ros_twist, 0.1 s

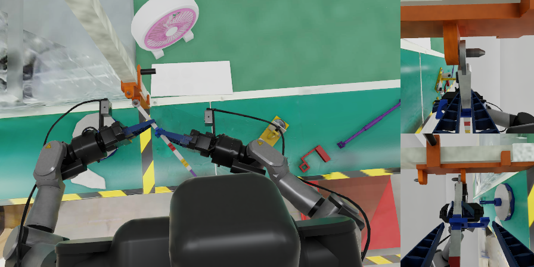R 300 98 163, 36 93 0, 1 0 -100, 79. L 335 130 182, 34 -94 -1, 0 -1 100, 14. Camera 129 3 1147, 17 -1 -99, -8 -100 0

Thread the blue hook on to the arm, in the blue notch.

right_twist: {linear: {x: -0.034, y: -0.079, z: 0.014}, angular: {x: 0.00, y: 0.00, z: 0.00}}
right_gripper: {position: 0.080}
left_twist: {linear: {x: 0.000, y: 0.000, z: 0.000}, angular: {x: 0.00, y: 0.00, z: 0.00}}
left_gripper: {position: 0.000}
